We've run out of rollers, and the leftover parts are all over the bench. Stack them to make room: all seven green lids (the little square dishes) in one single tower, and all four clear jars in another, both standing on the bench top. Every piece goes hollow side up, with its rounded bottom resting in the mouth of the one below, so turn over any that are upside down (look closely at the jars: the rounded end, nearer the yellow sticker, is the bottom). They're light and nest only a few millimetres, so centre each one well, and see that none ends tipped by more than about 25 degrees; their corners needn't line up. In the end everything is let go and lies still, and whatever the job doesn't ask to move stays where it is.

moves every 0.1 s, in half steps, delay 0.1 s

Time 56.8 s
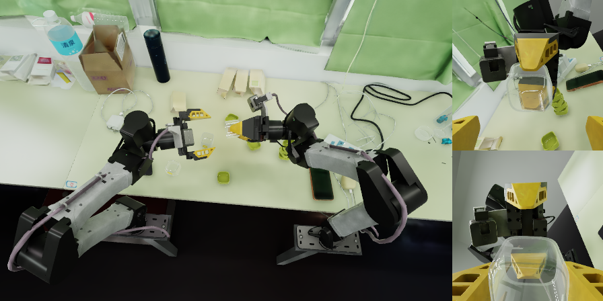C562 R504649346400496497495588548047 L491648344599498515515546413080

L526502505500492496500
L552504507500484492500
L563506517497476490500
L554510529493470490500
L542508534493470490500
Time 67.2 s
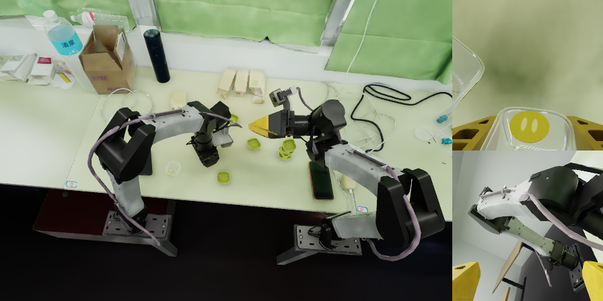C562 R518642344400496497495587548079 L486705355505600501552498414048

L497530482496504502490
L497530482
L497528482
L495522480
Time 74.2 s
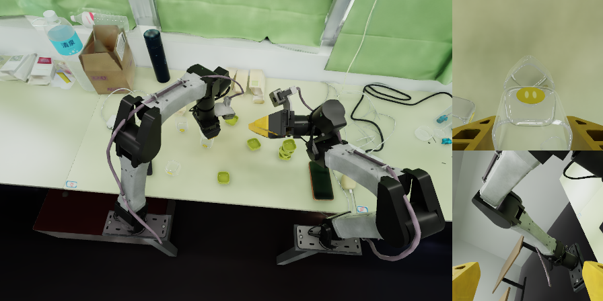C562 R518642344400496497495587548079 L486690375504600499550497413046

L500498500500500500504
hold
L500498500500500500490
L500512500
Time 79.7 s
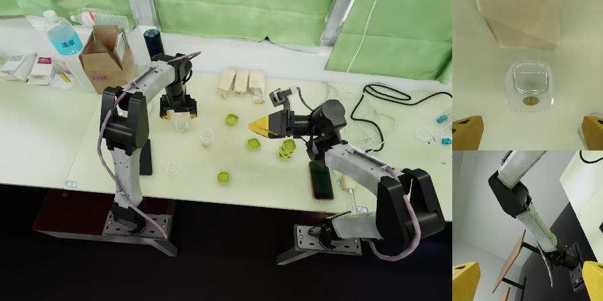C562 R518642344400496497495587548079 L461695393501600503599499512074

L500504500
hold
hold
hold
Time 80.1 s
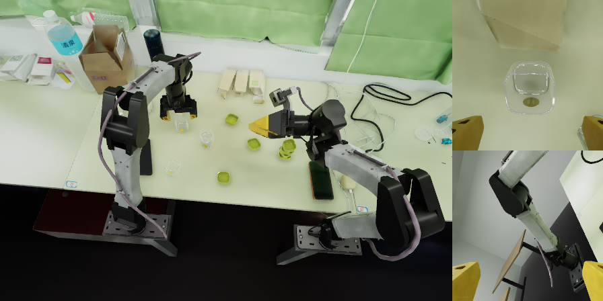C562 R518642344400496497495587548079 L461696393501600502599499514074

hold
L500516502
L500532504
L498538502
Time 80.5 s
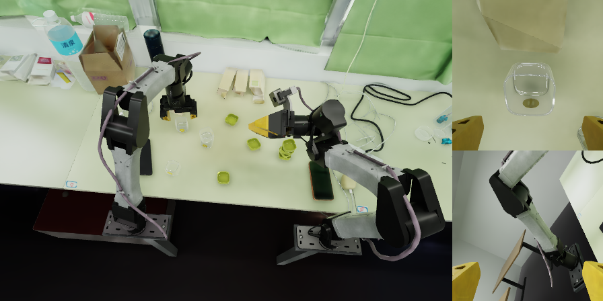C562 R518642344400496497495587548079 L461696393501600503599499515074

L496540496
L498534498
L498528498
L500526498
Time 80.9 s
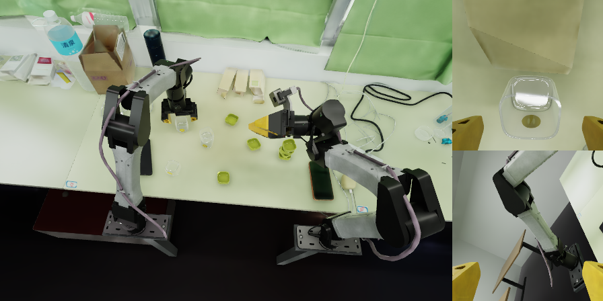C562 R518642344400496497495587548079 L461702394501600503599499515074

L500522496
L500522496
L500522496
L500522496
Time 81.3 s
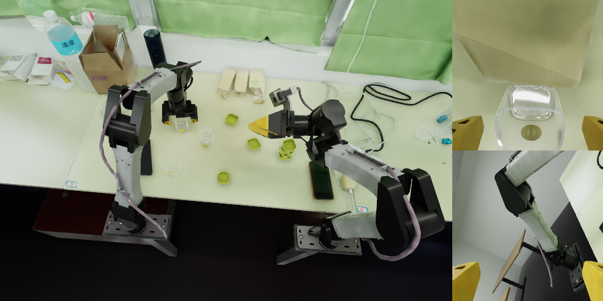C562 R518642344400496497495587548079 L461705394501600503599499515074

L498516494
L498510494
L500506496
L500506498
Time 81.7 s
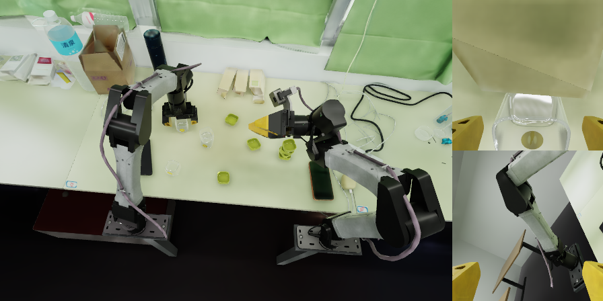C562 R518642344400496497495587548079 L460707394500600502599499515074

L500504498
L500504498
L500504496
hold
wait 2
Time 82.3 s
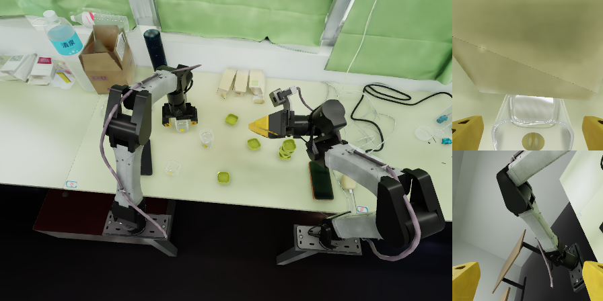C562 R518642344400496497495587548079 L460707393500600502599499515074

hold
L500498500502502500464
L500498500502502500464
L500498500500502500483
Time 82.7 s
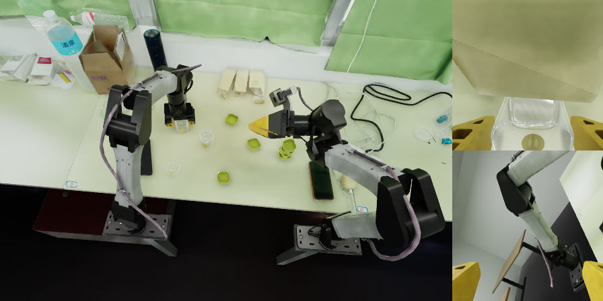C562 R518642344400496497495587548079 L460708393500600502599499515051

L502496500500500500492
L502496500500500500492
L502496500500500500492
L500480500
L502466500
L506438504502506498490
L513414511508512498490
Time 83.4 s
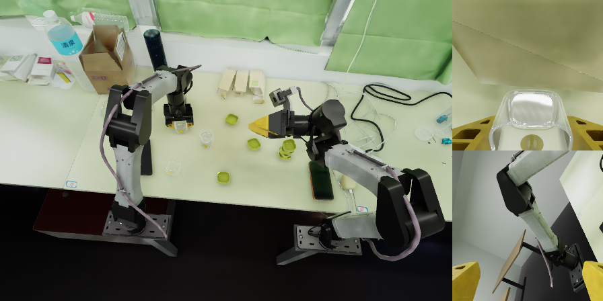C562 R518642344400496497495587548079 L460707392500600499599501514046

L532388504512522495490
L550372489512530495490
L573364478516536493490
L589366469518540493490
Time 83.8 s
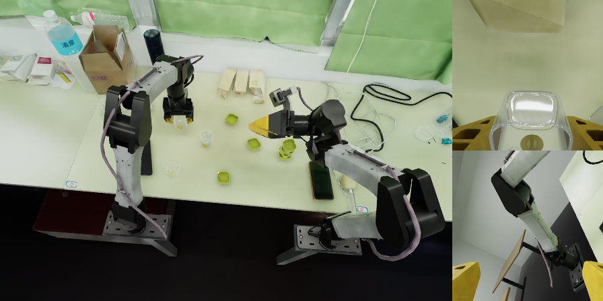C562 R518642344400496497495587548079 L463695389499600496600501505046

L586390463516536493490
L578414466514532493490
L566430468512526493490
L547442478510518495490
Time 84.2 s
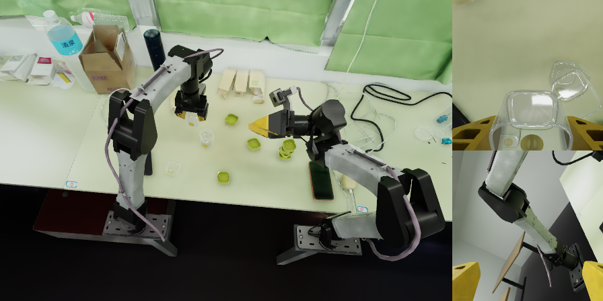C562 R518642344400496497495587548079 L476682382500600498599500486046

L539460482510514495490
L535474484510512493490
L535482482510514493490
L531484478508512496490
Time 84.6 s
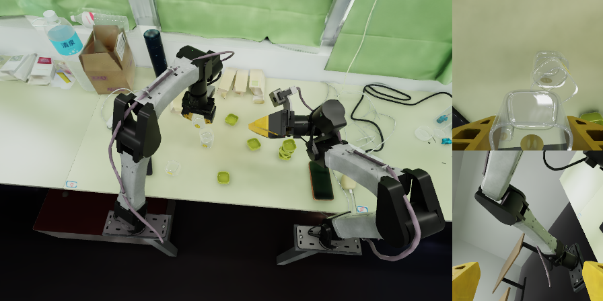C562 R518642344400496497495587548079 L481680379500600499598500478046

L525486481508510496490
L519484487508508496490
L512486491506506496490
L508488494506506496490
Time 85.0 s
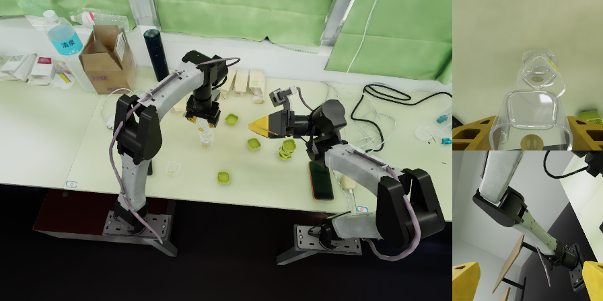C562 R518642344400496497495587548079 L484682377500600499597500474046

L508492496508506496490
L508494496508506496490
L508486494508504496490
L508480494506504496490
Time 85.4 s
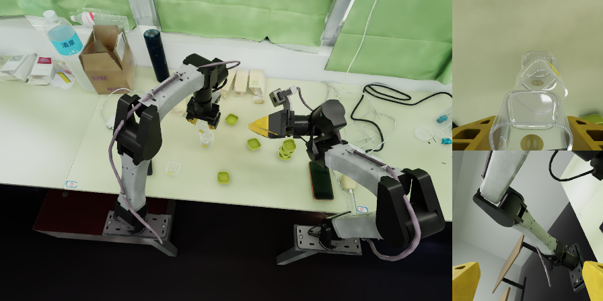C562 R518642344400496497495587548079 L484684377500600499596500473046

L508476496508504496490
L510476495508504496490
L508476496508502496490
L508476496508502496490
L508478498506502496490
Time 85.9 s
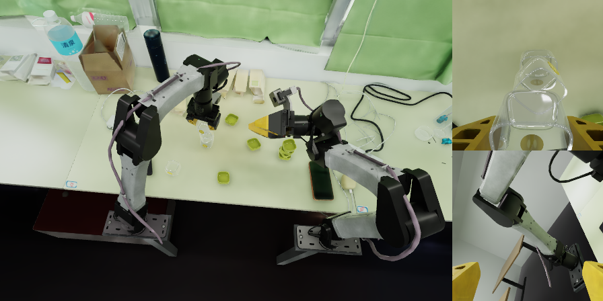C562 R518642344400496497495587548079 L485684376500600500596499472046

L504488498
hold
hold
hold
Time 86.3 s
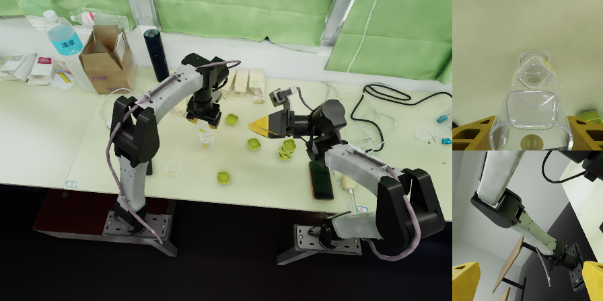C562 R518642344400496497495587548079 L485682376502600502596499471046

L504512500
L504522500
L502526496
L500524494
L500520496
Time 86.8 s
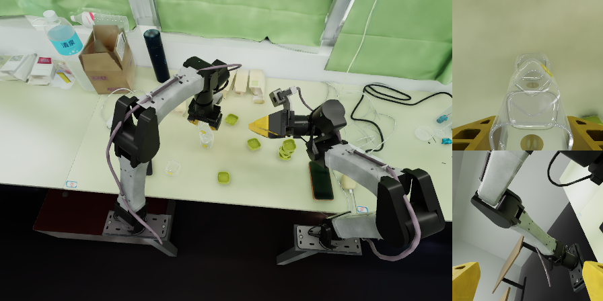C562 R518642344400496497495587548079 L486685376502600502596499470046

L500518496
L500516496
L500516498
L500518498
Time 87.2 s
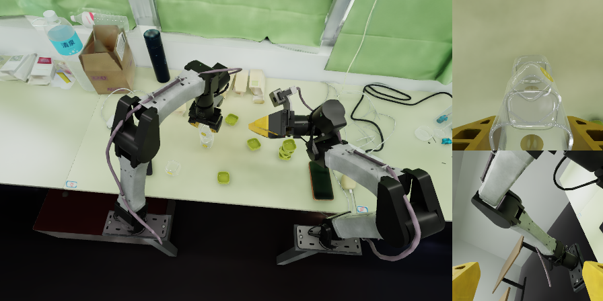C562 R518642344400496497495587548079 L486687376502600502595499470046

L498514498
L498508496
L498504498
L498504498
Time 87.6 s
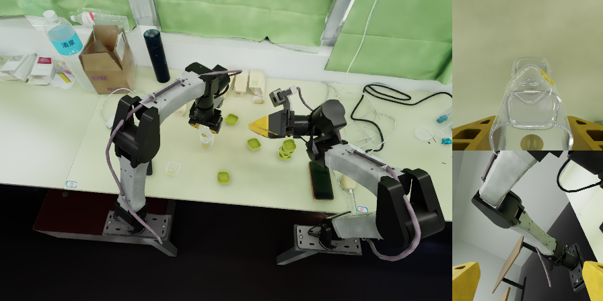C562 R518642344400496497495587548079 L486689376502600502595499470046

L498504498
L498504498
hold
hold
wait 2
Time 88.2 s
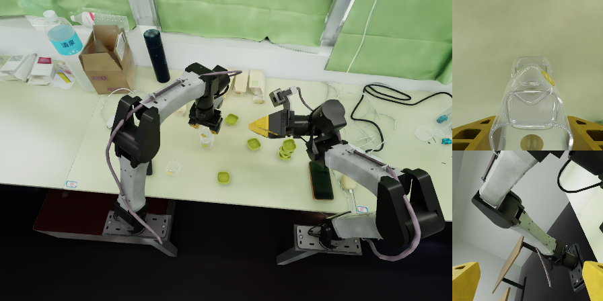C562 R518642344400496497495587548079 L486689375502600502596499470046

hold
L500500500500500500536
L500500500500500500536
L500500500500500500521
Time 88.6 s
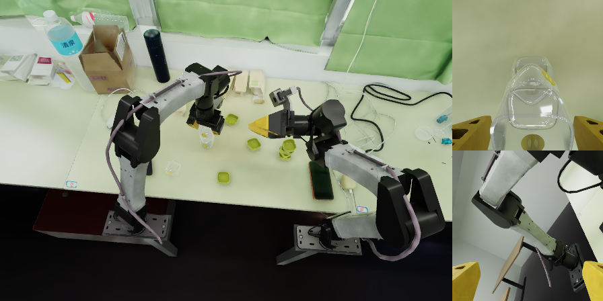C562 R518642344400496497495587548079 L486689375502600502596499471070

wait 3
L500484500
L500468500
L502446502
L507426510
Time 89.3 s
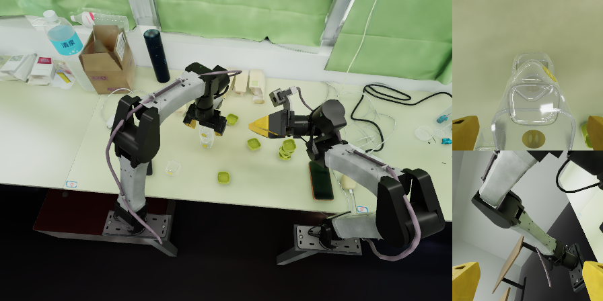C562 R518642344400496497495587548079 L486688375501600500596499471081

L498418504506500498500
L490422495
L469452474
L454472460506498496500
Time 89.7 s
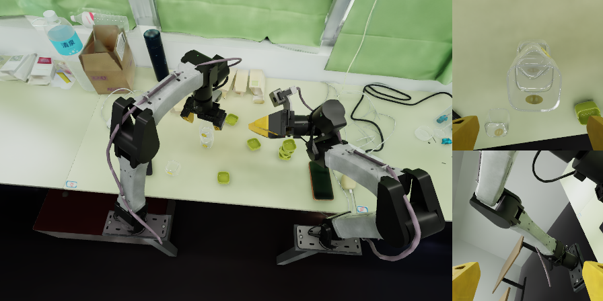C562 R518642344400496497495587548079 L485677373501600500596499471081

L439490445
L437512447500500500495
L437528451498500500495
L437536451
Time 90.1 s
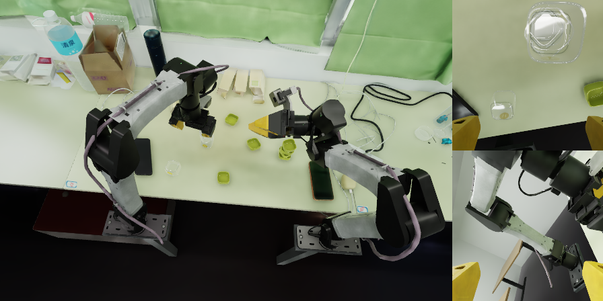C562 R518642344400496497495587548079 L476676363503600503596498472078

L437538451
L439540453
L444542455
L460530470
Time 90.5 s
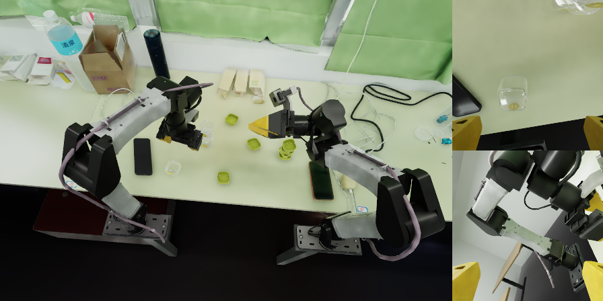C562 R518642344400496497495587548079 L466682354503600503596498472077

L467530476498502502500
L471532481
L467534478
L471528481
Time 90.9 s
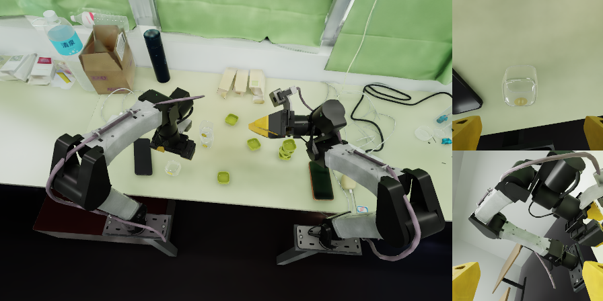C562 R518642344400496497495587548079 L461687349503600503596498472077

L475522485
L482516491
L486516495
L490518499
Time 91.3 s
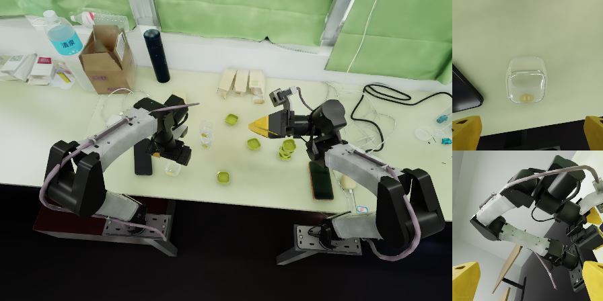C562 R518642344400496497495587548079 L458691346503600503596498472077

L490520499
L490520499
L490520497
L490514499
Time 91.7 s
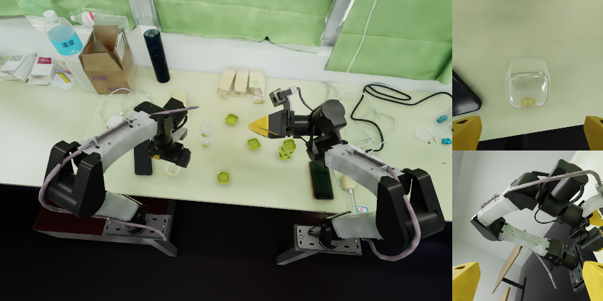C562 R518642344400496497495587548079 L458694346503600503596498472077

L492508500
L494504502
L494504502
L494504502
L494504502
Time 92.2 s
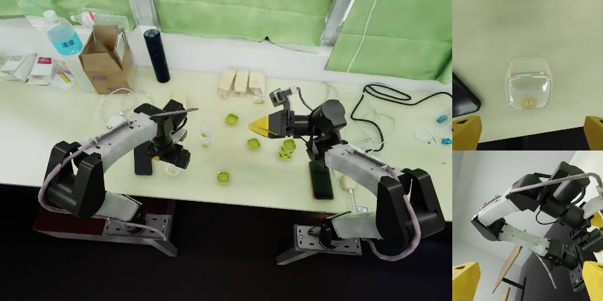C562 R518642344400496497495587548079 L457695345503600503596498472077

L496502500
L496502500
hold
hold
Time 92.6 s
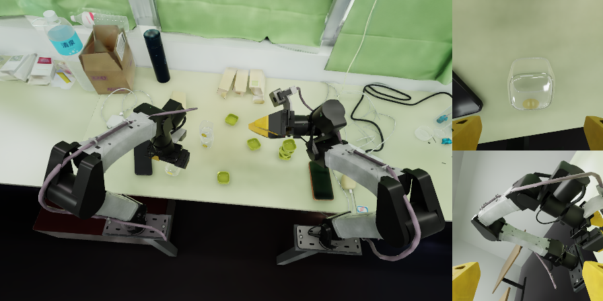C562 R518642344400496497495587548079 L457695346503600503596498472077

hold
hold
L502522502498496500500
L502538504
L502542502
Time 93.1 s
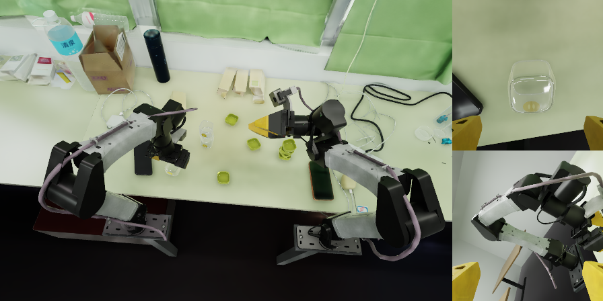C562 R518642344400496497495587548079 L457696346503600504596498471077

L500538500496496502500
L500530502
L500528500
L500524500
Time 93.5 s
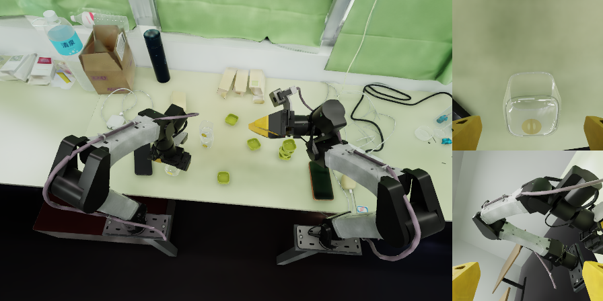C562 R518642344400496497495587548079 L457702347503600503596498471077

L500520500498494502500
L500520500498494500500
L500520498
L500520498
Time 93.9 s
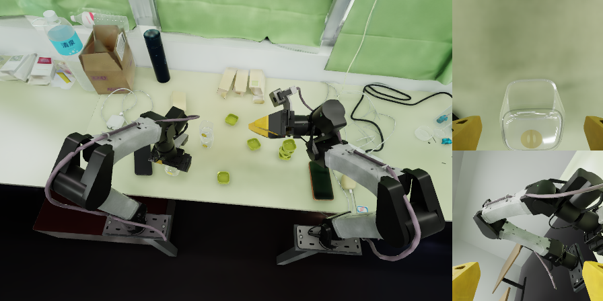C562 R518642344400496497495587548079 L457705347503600503596498472077

L500514498
L500508498
L500506498
L500504500
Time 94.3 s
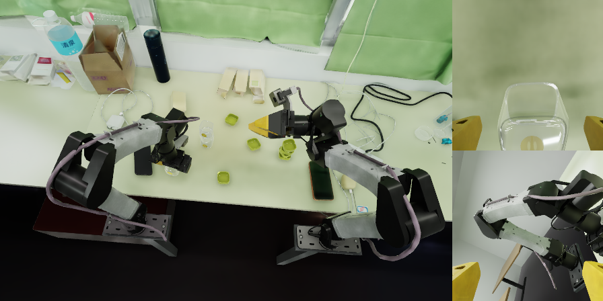C562 R518642344400496497495587548079 L457706347503600503596498472077

L500504500
L500504500
hold
hold
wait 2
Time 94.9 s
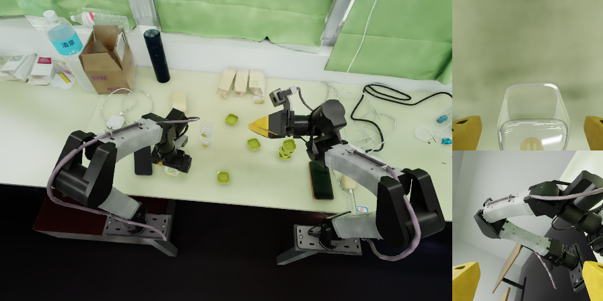C562 R518642344400496497495587548079 L457707347502600502597498474077

hold
L502500500500500500461
L502500500500500500461
L502500500500502500482
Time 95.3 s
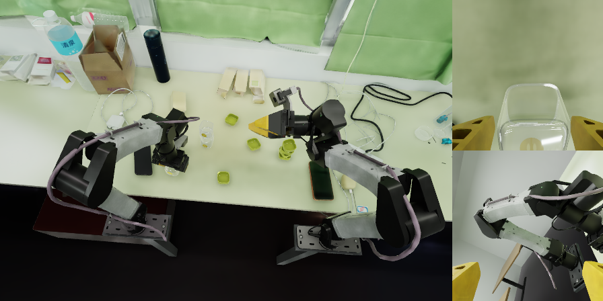C562 R518642344400496497495587548079 L457707347502600502597498474051

L500500500500502500492
L500500500500502500492
L500500500500502500492
R494500506492502498500 L500482500
R489502513484504495500 L500466500
R479500523474506491500 L506442508509502489490
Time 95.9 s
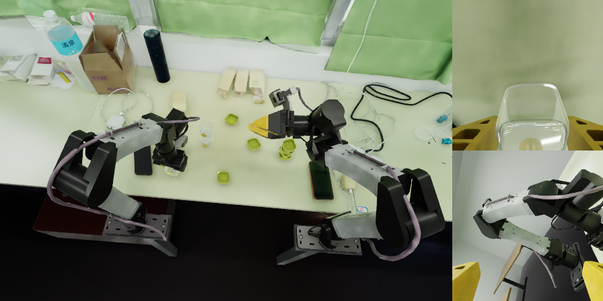C562 R518643345400497497496590544079 L457707346502600501597499474047

R472490530472510491500 L515422519521504477490
R466482530474510491500 L524408529532506462490
R466486534469512490500 L530406528534510456490
R466488538467512490500 L533410524534512454490
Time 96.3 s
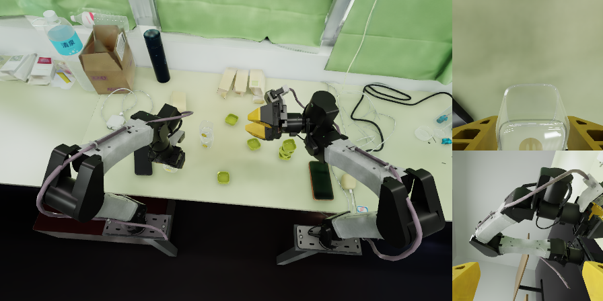C562 R515644349400505501505597523079 L457698347512599509596491475047

R466490538467512488500 L537412522532514454490
R466492538465512488500 L541412524534516454490
R466490538465512488500 L541414524534516452490
R468490538463510488500 L543412524534516452490
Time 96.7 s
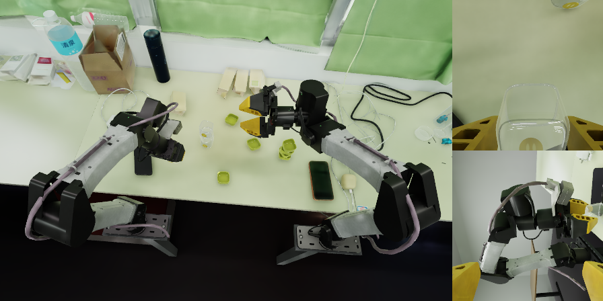C562 R510644355401515506515599500079 L460688350533592523592475469047

R468490538463510488500 L543412520534516452490
R470490538463510490500 L545414516534516452490
R470488538463510490500 L545414514532516452490
R468492534461510488500 L544422508530516452490
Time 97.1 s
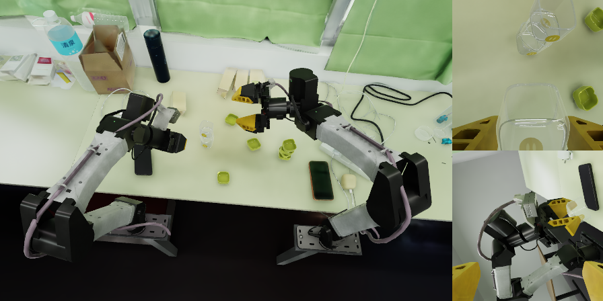C562 R506645361403524507522595476079 L464676355553576538583462460047

R464492530461510488500 L542428504528518454490
R457496518472506491500 L542428502526516455490
R452498511482504497500 L542426502524516453490
R464500504490502499500 L544428500524514453490
